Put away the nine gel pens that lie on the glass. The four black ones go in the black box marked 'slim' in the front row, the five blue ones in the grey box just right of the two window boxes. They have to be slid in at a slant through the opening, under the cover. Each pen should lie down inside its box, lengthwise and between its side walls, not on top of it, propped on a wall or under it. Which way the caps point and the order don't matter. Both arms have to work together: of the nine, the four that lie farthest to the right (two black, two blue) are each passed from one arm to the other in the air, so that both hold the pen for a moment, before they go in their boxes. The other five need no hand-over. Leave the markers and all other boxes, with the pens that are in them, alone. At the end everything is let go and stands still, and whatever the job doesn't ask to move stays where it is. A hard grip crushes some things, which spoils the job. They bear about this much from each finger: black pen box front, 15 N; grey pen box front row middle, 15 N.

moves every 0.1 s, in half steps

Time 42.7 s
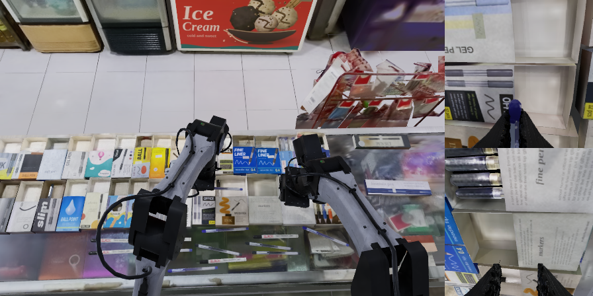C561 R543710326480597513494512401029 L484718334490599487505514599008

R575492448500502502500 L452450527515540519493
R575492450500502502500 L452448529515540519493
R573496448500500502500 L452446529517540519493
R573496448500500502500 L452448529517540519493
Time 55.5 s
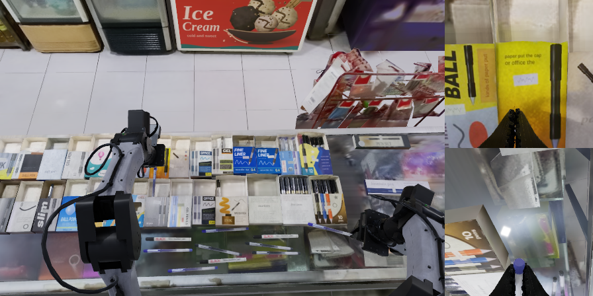C561 R588714299480597511476506403008 L445722362502595531600498498003

L507506486494502496500
L513508477488502493500
L512512463482502493500
L509514452478500497500
L505514446476500499500
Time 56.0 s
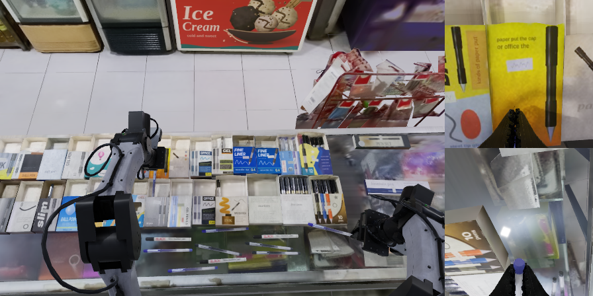C561 R588714299480597510476506403008 L446723358504597525600496498003

L503514442474500501500
L501512440472500500500
L501512438472500500500
L499508438472500502500
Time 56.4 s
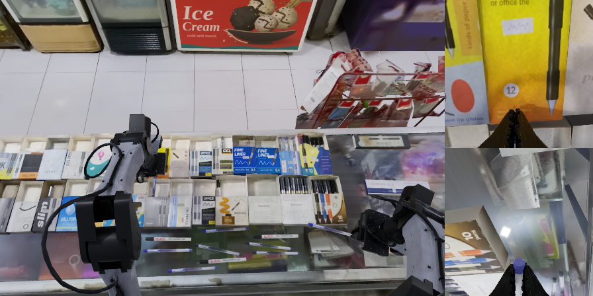C561 R588714299480597510476506403008 L446725351505599514600495498003

L499508442474500503500
L499506450478500503500
L496498458480500503500
L496494462482500505500
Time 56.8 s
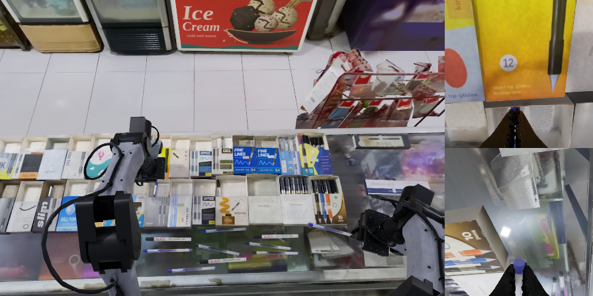C561 R588714299480597511476506403008 L447725346505600506600495499003

L494482468484500505500
L493476474486500505500
L493480478488500505500
L493490480490500505500
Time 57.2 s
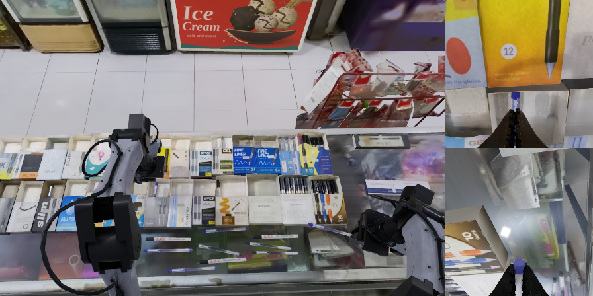C561 R588714299480597511476506403008 L447722345505600503600495499003

L493498478490500505500
L493500480490500505500
L493500482492500506500
L493500484494500506500
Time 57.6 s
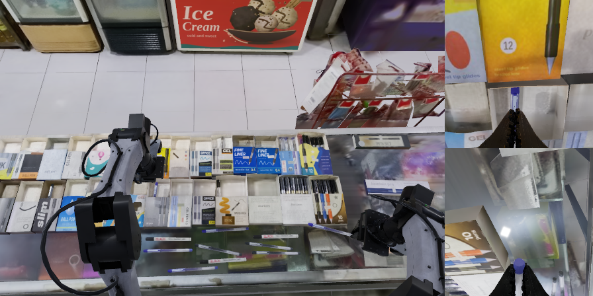C561 R588714299480597511476506403008 L447722344506600502600494499003

L495502486494500506500
L495502486494500506500
L495502486494500506500
L495502486494500506500
L495502486494500506500
L495500486494500506500
L497500488494500504500
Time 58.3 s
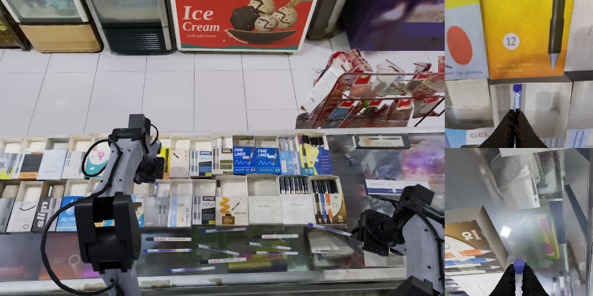C561 R588714299480597511476506403008 L446722343504600500600496499003

L496500492
L498500494
hold
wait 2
R475498513500498500493 L522486495
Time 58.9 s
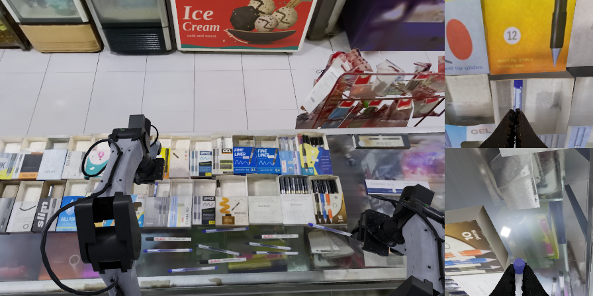C561 R588714299480597510477506403008 L446722342504600499600496499003

R451498525502496500493 L547472491
R430496536502494500493 L561462489502490502540
R426498540504498500493 L569454490504480502540
R427500544506502500493 L563446492506472502521
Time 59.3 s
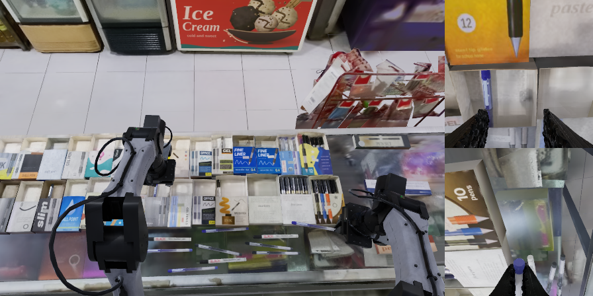C561 R576713303479597508486505401008 L455721340503600495600497501043

R458502536506506500493 L536446496508474502500
R458500540508506500493 L526444499510470503500
R449500545508506498493 L522446501512468503500
R433500554508502498493 L526446499510464505500
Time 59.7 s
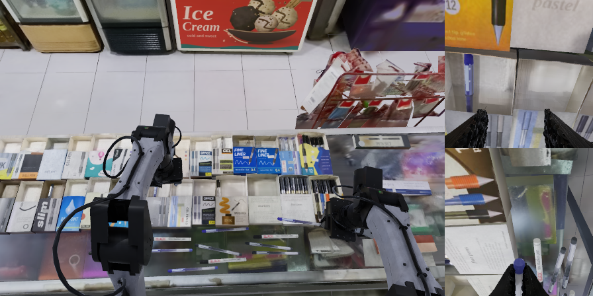C561 R566712306479597508490506401008 L459719339502600495599499513044

R451500549508504500493 L524450501510472503500
R457500556508506500493 L522452501510470503500
R449504557508506500493 L518454499510468503500
R430506562508502500493 L520454499510464505500
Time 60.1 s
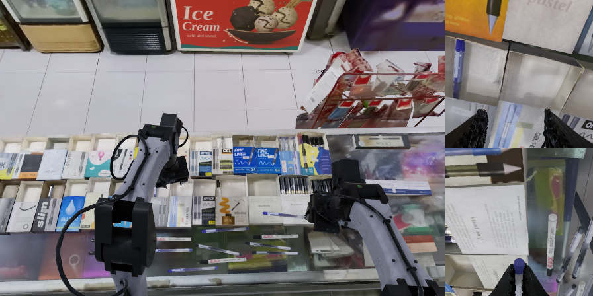C561 R556711311478597509493508401008 L463718339501600495597501526044

R449506553506502500493 L518454503512472503500
R453506555506504500493 L518454503512472503500
R447506557506504500493 L516454501512468503500
R430506562508502500493 L518452501512464503500
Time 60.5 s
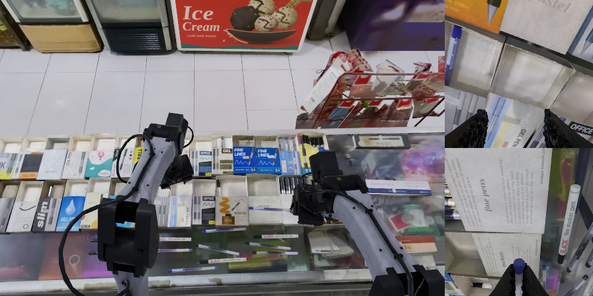C561 R547711315478597509497509400008 L465717338500600495593502538044

R445508553506502500493 L516454501512472503500
R447508555508504500493 L516454501510472503500
R443508559508502500493 L516454501510468505500
R428508562508500500493 L518452501510464505500
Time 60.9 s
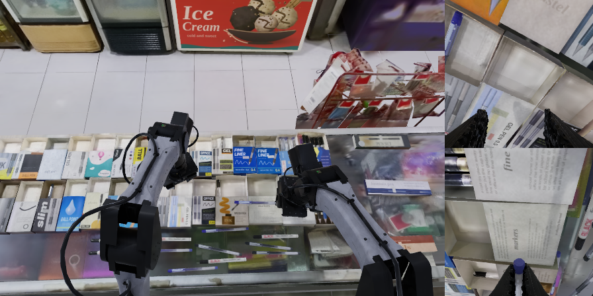C561 R537711320478597510501511401008 L468714338499600496587503550044

R443508553506500502493 L514460499510472503500
R445508553506502502493 L514464495508470502500
R439510555506502502493 L516464495506468504500
R429510558506500502493 L518462495506464504500
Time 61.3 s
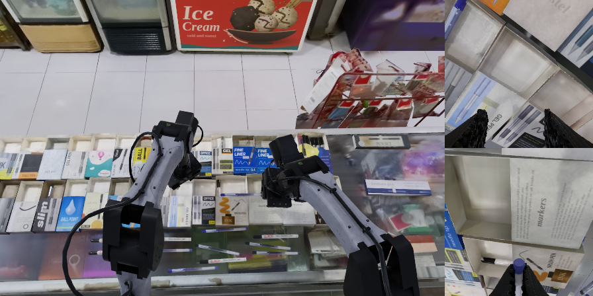C561 R527710326477597512505513401008 L470713338498600496579504561044

R427514552 L524460495506458504500
R437514549504500502493 L527466491504452506500
R464516538 L527470489502448506500
R482516529 L529474490500444506500
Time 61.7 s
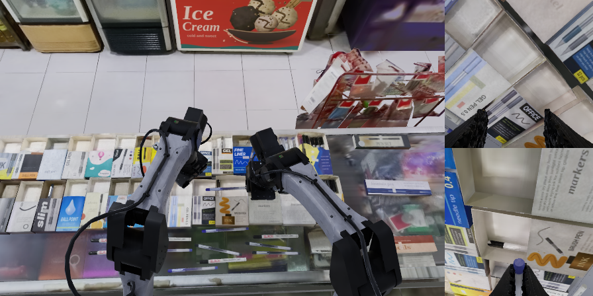C561 R518709331475596512508515401008 L475708338497600498566503575044

R495518522502506500493 L527480487498442506500
R497518522502506500493 L525486485496442508500
R495518522502506500493 L525490483494442508500
R495518520 L527490483494442508500
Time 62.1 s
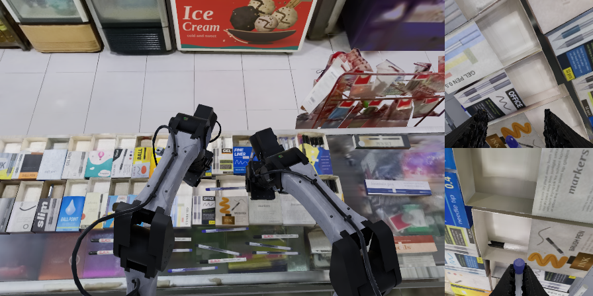C561 R518710331476596513507515401008 L480705337496600497544504590044

R495518520 L527490483494442508500
R495518520 L525490481492442508500
R495518520 L527496479492442506500
R495518520 L529500478490442505500
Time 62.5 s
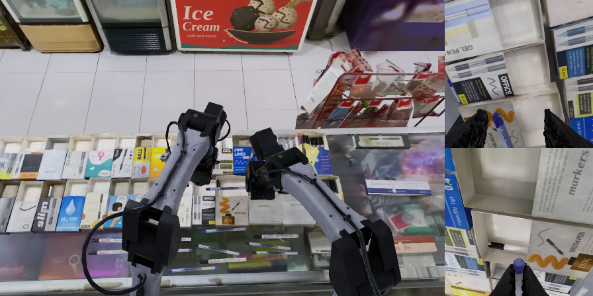C561 R518710331476596512507514401008 L485704337495600495520506598044

R495514520 L531518478490450503500
R495506516 L531530482492460502500
R497500512 L529538482492468500500
R498498508 L525536485494474500500
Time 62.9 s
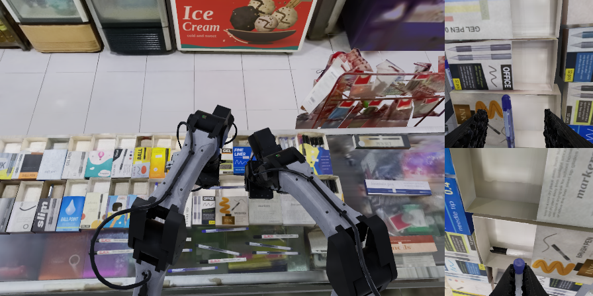C561 R518712332476596513505514401008 L488706335493599492502508600044

R498498508 L523540489494482498500
R500498506 L522540495496488498500
R500498506 L520538495498492496500
R500498506 L520536495498494496500
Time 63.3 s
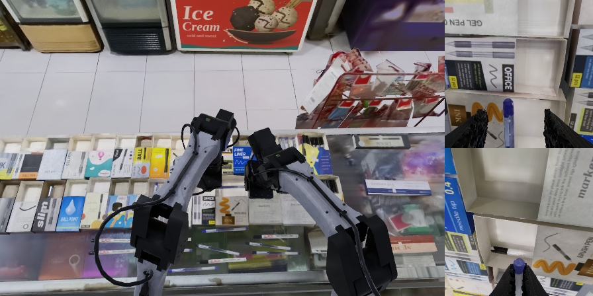C561 R518712332476596513505514401008 L489710334493599491498509600044

R500498506 L520534495498496496500
R500498506 L520532499500496496500
R500498506 L520530497
R500498506 L516526495
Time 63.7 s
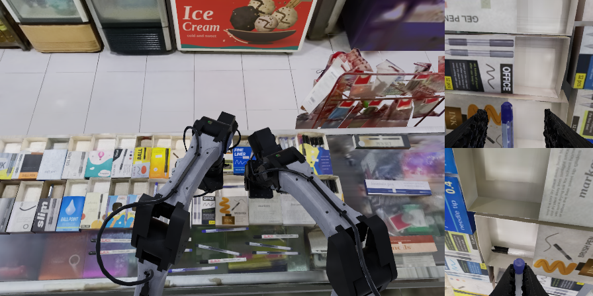C561 R518712333476596513505515401008 L490712335493599491497509600044

R500500504 L514522497498496496500
L512520495496496496500
L512518495496496496500
L512518493
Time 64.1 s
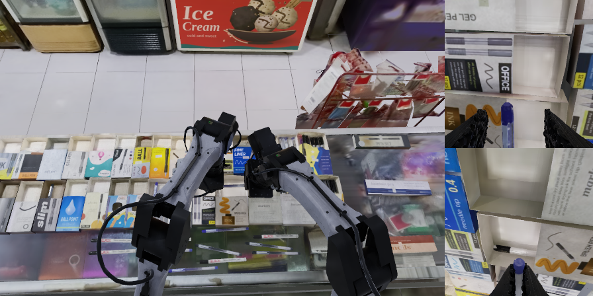C561 R518712333476596514505516401008 L490713335493599491497509600044

L512516493
L512516495
L512516495
L512516495
L512516495
L512516495
L510514495
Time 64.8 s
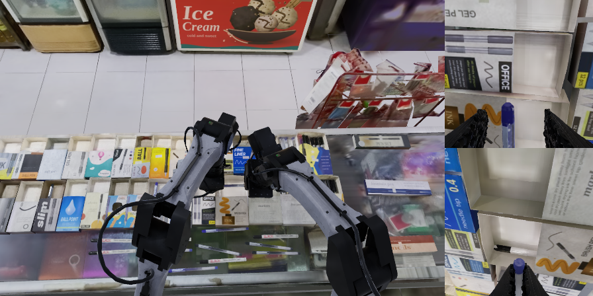C561 R517712333476596514505516401008 L491713335494599491496509600044

L508510494
L506508496
L504506496
L504506494
L504506494
L504506496
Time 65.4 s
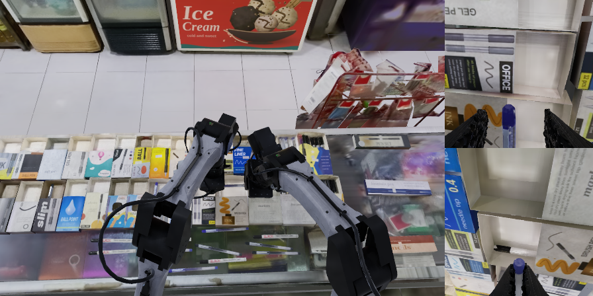C561 R517712333476596514505516401008 L491714334494599490496510599044

L504504496
L506504496
L506504496
L504502496
L504504496
L504502496
L504504496
L504504496500500500460
L504504494500500498460
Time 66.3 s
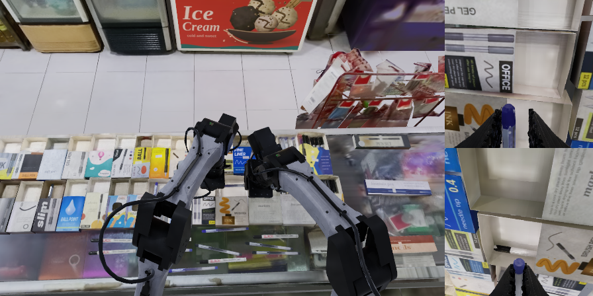C561 R518712333476596514505516401008 L491714334495599490496510599015

L504502492500500498479
R498500494 L506502492500500500493
R498496494 L504498494500500500493
R498496496 L504496494500500500493
R498496496 L504496494
R498494498 L504496494
R498494498 L504496494
R498494498 L504496494
R496494498 L504496494
R496494498 L504496494
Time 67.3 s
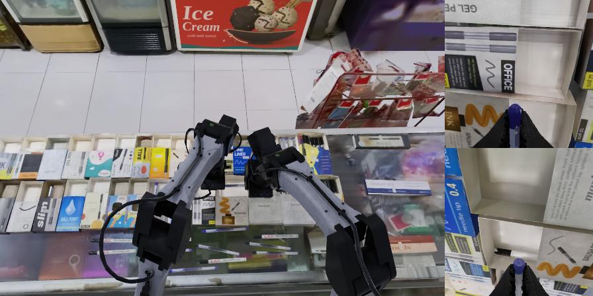C561 R518712333477596514505516401008 L492715334495599489496511599008

R496494500500500502523 L504496496
R498494500500500502523 L502496496
R522480499500500502517 L500496498
R546464501 L496494502
